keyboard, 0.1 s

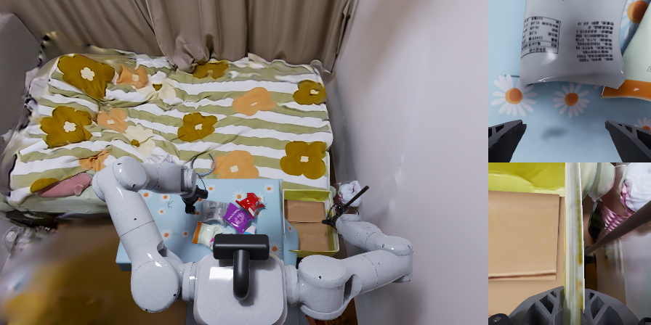R 434 1370 464, 2 90 43, 100 0 -4, 8. L -224 1217 491, 5 100 0, -4 0 -100, 61. Camera 1311, 0 86 50, 100 0 0

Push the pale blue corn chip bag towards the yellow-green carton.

R> x8 L> f4 w1
